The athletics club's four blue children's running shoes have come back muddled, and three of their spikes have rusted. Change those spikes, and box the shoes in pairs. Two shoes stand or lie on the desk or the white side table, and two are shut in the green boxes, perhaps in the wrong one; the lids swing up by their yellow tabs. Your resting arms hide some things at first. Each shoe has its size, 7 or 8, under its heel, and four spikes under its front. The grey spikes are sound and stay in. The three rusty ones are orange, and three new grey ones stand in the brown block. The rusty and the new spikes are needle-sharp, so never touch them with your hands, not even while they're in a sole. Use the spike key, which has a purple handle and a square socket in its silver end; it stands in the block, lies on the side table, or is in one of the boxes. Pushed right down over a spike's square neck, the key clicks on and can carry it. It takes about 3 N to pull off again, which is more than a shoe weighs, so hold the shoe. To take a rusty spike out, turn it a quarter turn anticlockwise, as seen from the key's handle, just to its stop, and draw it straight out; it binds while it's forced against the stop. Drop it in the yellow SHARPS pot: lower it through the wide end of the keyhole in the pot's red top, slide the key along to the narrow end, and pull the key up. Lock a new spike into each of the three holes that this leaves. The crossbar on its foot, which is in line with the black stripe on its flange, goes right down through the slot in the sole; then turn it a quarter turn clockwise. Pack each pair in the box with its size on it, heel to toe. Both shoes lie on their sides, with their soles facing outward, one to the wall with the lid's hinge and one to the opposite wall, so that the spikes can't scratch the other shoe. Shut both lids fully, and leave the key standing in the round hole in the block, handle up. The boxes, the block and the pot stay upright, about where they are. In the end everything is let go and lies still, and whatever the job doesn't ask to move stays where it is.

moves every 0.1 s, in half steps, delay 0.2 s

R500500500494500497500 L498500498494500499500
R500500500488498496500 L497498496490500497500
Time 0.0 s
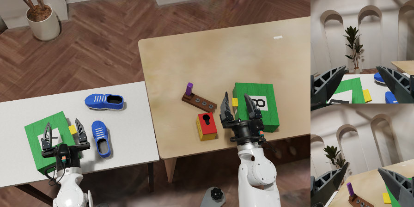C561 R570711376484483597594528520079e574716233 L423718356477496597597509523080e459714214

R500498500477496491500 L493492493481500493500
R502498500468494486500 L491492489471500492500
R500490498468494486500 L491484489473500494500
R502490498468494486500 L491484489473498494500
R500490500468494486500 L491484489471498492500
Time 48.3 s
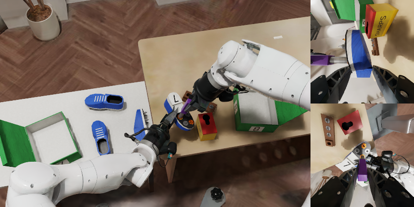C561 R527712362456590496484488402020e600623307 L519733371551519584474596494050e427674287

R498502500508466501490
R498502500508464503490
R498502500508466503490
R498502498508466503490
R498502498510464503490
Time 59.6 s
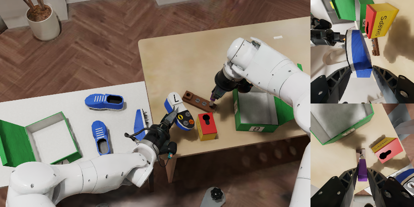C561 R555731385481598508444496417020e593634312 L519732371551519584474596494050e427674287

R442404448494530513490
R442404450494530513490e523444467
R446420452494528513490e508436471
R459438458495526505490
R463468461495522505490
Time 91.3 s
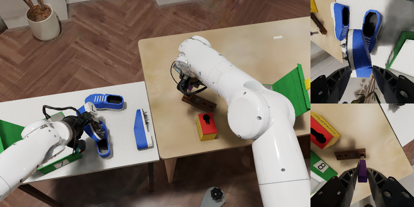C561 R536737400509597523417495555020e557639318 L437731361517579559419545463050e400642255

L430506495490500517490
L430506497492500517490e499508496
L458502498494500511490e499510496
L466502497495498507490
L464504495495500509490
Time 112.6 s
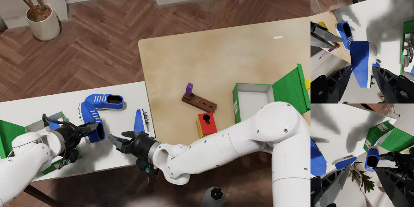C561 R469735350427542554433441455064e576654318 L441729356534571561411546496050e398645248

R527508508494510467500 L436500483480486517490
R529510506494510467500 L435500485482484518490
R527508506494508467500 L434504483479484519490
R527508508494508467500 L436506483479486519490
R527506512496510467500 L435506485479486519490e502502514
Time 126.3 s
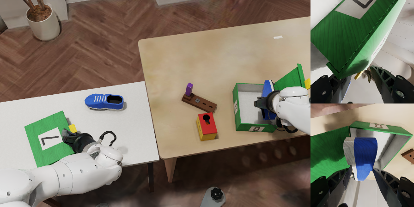C561 R608734382513582556401516499050e624631287 L419748359434542562440420490044e417666281

R497496504
R497496504
R497496504
R499496504
R500498502
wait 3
R497512504
R496526503502500502490
R498544500
R503554496
R503538496
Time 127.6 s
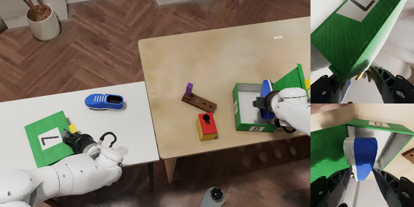C561 R607738383512581557401515499050e623632289 L419748359434542562440420491044e417666281

R501532496
R500530500
R500532498
R502526498
R500520498
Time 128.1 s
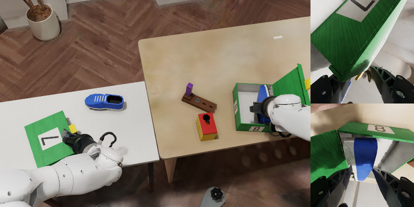C561 R607746383512581557401515499050e621636293 L419748359434542562440420491044e417666281

R500518498
R500518498
R502516498
R502516498
R500512498
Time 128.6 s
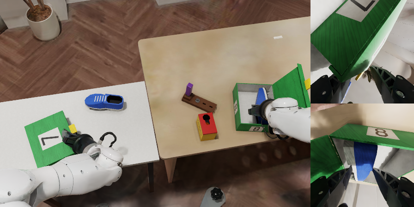C561 R607750383512581557401515499050e619638295 L419748359434542562440420491044e417666281

R500508498
hold
hold
hold
hold
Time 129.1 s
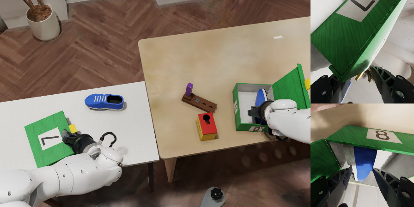C561 R607752383512582557401515499050e619638296 L419748359434542562440420491044e417666281

R500500500500500502514
R500500500500500500508
R502500500500500500506
hold
hold
hold
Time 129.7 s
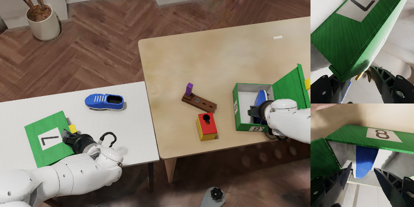C561 R607752383511581557401515499058e619638295 L419748359434542562440420491044e417666281

R499478492
R498456484
R485428480499504504500
R473412476499506506500
R447438491498510514500
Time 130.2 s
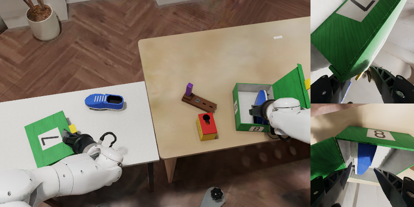C561 R607744380512582556401515500058e621636292 L419748359434542562440420491044e417666281

R431476501497514520500
R425496504495514520500e487506522
R425500502493514519500e485510524
R425500504495516520500
R429500507496516518500
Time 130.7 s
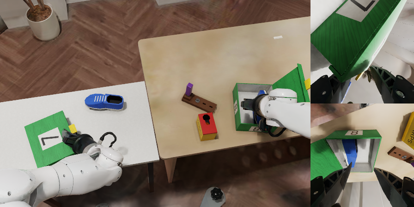C561 R591737378506586551401499513058e622633291 L419748359434542562440420491044e417666281

R427502504496514518500
R429500507495516520500
R429502505495516520500
R429500505496516518500
R427502502493516519500
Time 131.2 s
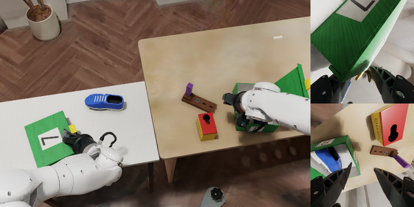C561 R573736380498588547406482529058e616634297 L419748359434542562440420491044e417666281

R427500504495516520500e481520522
R429500505495516520500e481524520
R425502502493516519500
R427502504495516520500
R427502504495514520500
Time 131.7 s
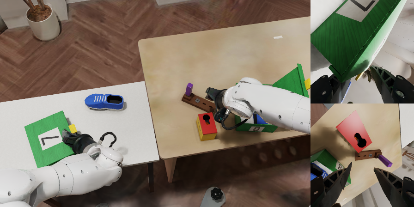C561 R554736381489589543416468545058e611638303 L419748359434542562440420491044e417666281

R429502503493516519500
R427500504495516520500
R425500504495516520500
R427502502495516520500
R425502504495516520500e476534517
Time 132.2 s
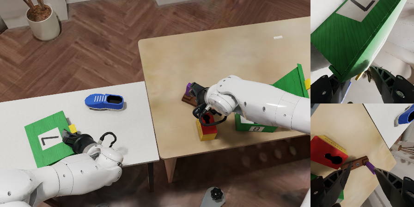C561 R536736382480589542431457558058e604642308 L419748359434542562440420491044e417666281

R427504502493516519500e474536515
R425506500493516519500
R425506502495516520500
R425506502495516520500
R427508502493516519500
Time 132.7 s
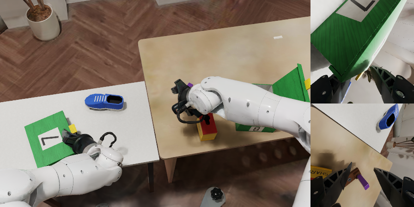C561 R518737383470586542450449570058e597649312 L419748359434542562440420491044e417666281

R427510502493516521500
R427510502495516520500
R429512501495516520500
R425514500493516519500e463548503
R429516501493516519500
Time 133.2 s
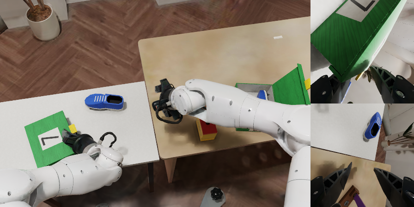C561 R499738384461582543471445578058e588657315 L419748359434542562440420491044e417666281

R425516500493516521500
R429518501493516519500
R429518501493516519500
R456514496496510512500
R464512497497508510500
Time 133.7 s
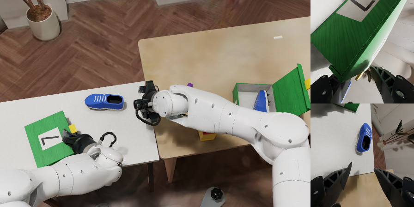C561 R482742385454576545493446584058e578668315 L419748359434542562440420491044e417666281

R459510503496510512500
R456510498496510512500
R472508496497506508500
R480508499497504506500
R478506501497506506500
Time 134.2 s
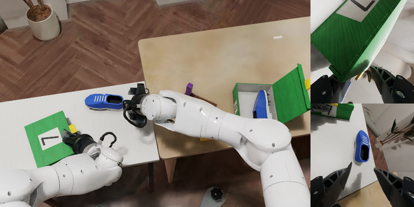C561 R473744385451573547504448585058e571673314 L419748359434542562440420491044e417666281

R476506499497506506500
R480504497499504506500
R484504500
R484506498497502504500
R482504498497504506500
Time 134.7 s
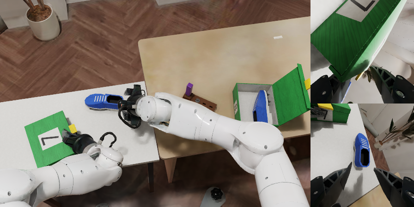C561 R469745386450572549509449585058e567676313 L419748359434542562440420491044e417666281

R484502500499504504500
R490502499
R494500497
hold
hold
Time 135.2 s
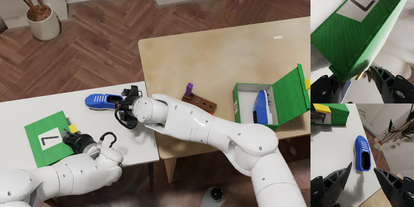C561 R466746386449571549512450586058e564677313 L419748359434542562440420491044e417666281

R493516507498500502520
R488530515498498502519
R486534516500498500511
R486530516
R486524512
